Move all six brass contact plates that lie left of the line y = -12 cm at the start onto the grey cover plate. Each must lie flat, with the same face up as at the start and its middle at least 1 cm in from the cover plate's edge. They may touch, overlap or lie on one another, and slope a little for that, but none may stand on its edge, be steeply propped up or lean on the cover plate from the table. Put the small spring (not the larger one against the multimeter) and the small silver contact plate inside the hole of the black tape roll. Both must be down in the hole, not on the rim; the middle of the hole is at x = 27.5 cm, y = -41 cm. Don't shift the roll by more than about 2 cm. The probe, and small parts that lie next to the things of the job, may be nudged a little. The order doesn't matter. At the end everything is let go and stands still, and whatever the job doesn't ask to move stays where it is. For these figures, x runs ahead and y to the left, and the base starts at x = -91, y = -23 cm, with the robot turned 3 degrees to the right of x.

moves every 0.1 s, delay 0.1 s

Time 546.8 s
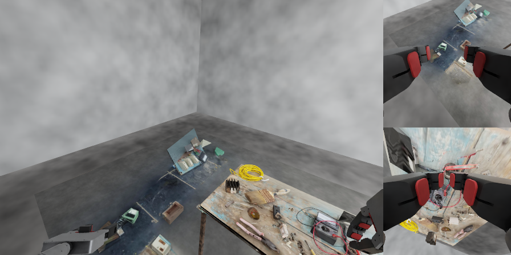C523 R691688372501597523459521412031e651595291 L391708396496567574600503503106e396641245 E500523

R500500500500500500509
hold
hold
hold
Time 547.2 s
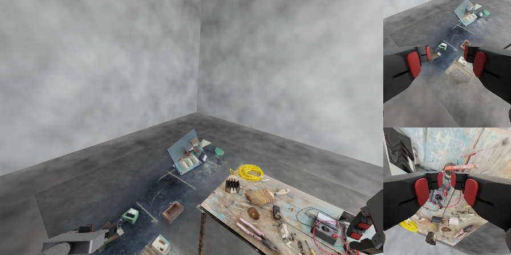C523 R691688372501597523459521411030e651595291 L391708396496567574600503503106e396641245 E500523

R500500500500500500511
R500500500500500500512
hold
hold
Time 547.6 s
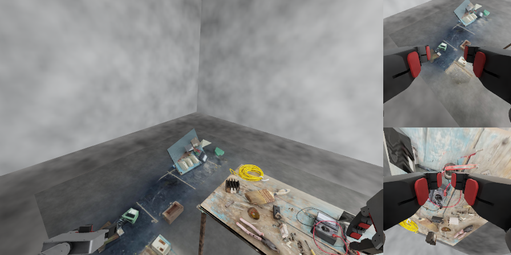C523 R691688372501597523459521411031e651595291 L391708396496567574600503503106e396641245 E500523

R500500500500500500513
R500500500500500500505
hold
hold
